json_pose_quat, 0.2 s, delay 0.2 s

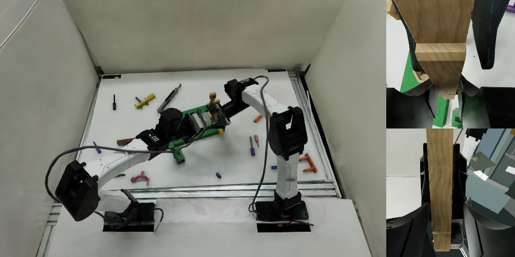R 276 -2 252, -39 87 -29, -83 -48 -30, 46. L 285 23 202, 54 -71 -45, -84 -46 -29, 24. Camera -191 23 964, 53 2 -85, -1 -100 -3
{"right": {"position": [0.276, -0.002, 0.252], "rotation": [0.399, -0.737, 0.321, 0.441], "gripper": 0.046}, "left": {"position": [0.285, 0.023, 0.202], "rotation": [0.153, 0.690, -0.498, 0.503], "gripper": 0.024}}

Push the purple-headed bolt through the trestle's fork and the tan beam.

{"right": {"position": [0.303, -0.035, 0.225], "rotation": [0.394, -0.748, 0.316, 0.430]}, "left": {"position": [0.285, 0.022, 0.203], "rotation": [0.158, 0.689, -0.493, 0.508], "gripper": 0.000}}
